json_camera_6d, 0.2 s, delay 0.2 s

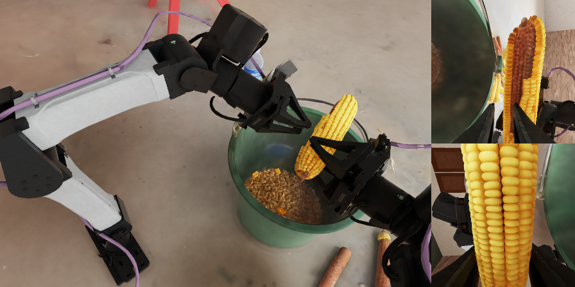R 158 16 446, -66 -57 50, 3 64 77, 46. L 147 -32 484, 86 48 20, 40 -36 -84, 19. Camera 725, 1 -62 -79
{"right": {"position": [0.158, 0.016, 0.446], "rotation": [0.752, -0.524, 0.401, 0.033, 0.637, 0.771], "gripper": 0.046}, "left": {"position": [0.147, -0.032, 0.484], "rotation": [0.327, -0.801, 0.501, 0.400, -0.363, -0.842], "gripper": 0.019}}

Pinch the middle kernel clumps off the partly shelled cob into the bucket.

{"right": {"position": [0.158, 0.016, 0.445], "rotation": [0.752, -0.524, 0.400, 0.033, 0.636, 0.771], "gripper": 0.000}, "left": {"position": [0.154, -0.040, 0.469], "rotation": [0.344, -0.806, 0.482, 0.355, -0.364, -0.861], "gripper": 0.020}}
